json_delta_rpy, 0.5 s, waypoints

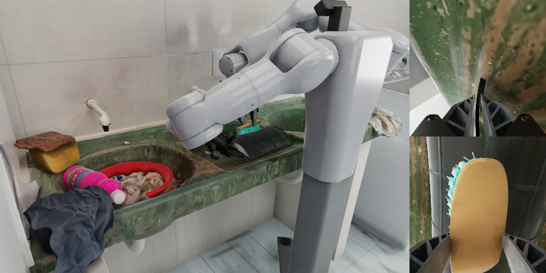R 339 23 81, -26 -15 -95, 95 15 -28, 47. L 225 137 23, -49 -74 -46, 60 10 -79, 6. Camera -433 753 454, 77 -51 -38, -55 -83 0

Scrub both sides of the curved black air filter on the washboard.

{"right": {"position": {"x": 0.2, "y": -47.0, "z": -0.6}, "rotation": {"roll": -4.0, "pitch": -0.5, "yaw": 1.0}, "grip": 0.15}, "left": {"position": {"x": 0.1, "y": 0.1, "z": 0.2}, "grip": 0.00}}
